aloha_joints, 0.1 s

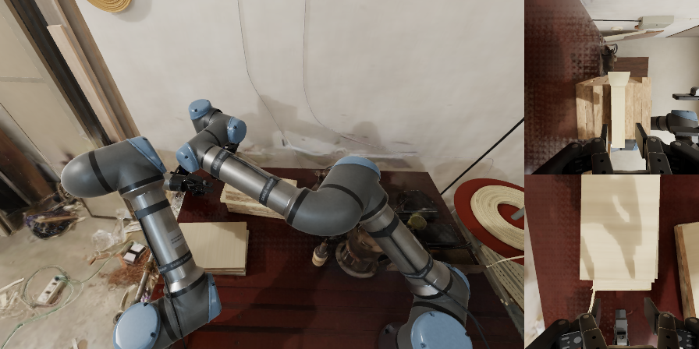R joints -32 -142 -35 -97 88 155, 551 240 179, -1 -9 -100, -99 13 0, 56. L joints -58 -138 -85 -134 39 87, 557 305 83, -12 -99 -3, 0 -3 100, 37. Camera -104 47 923, 66 3 -75, 3 -100 -1
[-1.020, -2.417, -1.477, -2.336, 0.675, 1.523, 0.42, -0.561, -2.483, -0.612, -1.695, 1.531, 2.704, 0.63]

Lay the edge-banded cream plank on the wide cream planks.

[-1.022, -2.416, -1.479, -2.334, 0.673, 1.523, 0.42, -0.561, -2.483, -0.614, -1.693, 1.532, 2.704, 0.63]
